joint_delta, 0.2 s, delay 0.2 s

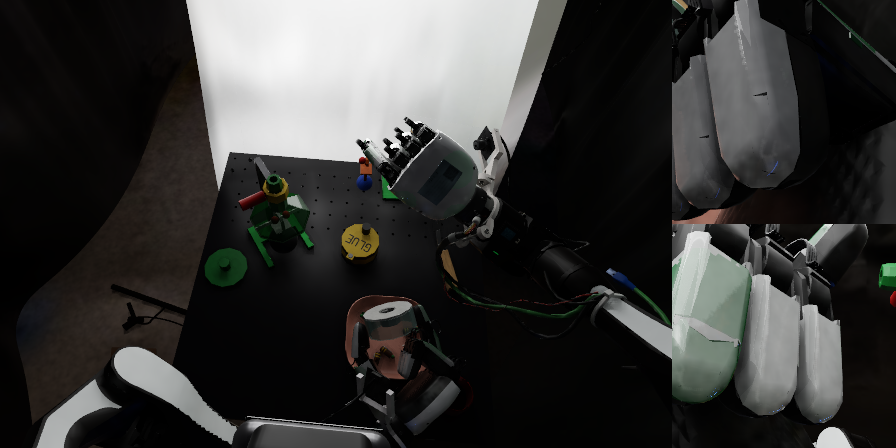R joints -28 -73 90 -34 76 -65, 547 -51 237, 34 78 -53, -1 -56 -83, 30, tips 38 100 70, 40 44 75, 24 75 5, 40 72 -8, 55 71 -20. L joints 52 -115 65 153 70 40, 362 -88 80, 92 33 -19, 35 -93 6, 71, tips 15 -120 83, 15 -24 86, 14 -73 18, 31 -74 7, 48 -74 -3. Camera 138 -16 740, 51 3 -86, 7 -100 1

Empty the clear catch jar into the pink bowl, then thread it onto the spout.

R500500500500500500506t500499500i500500500 L497494504496505505456t500500500
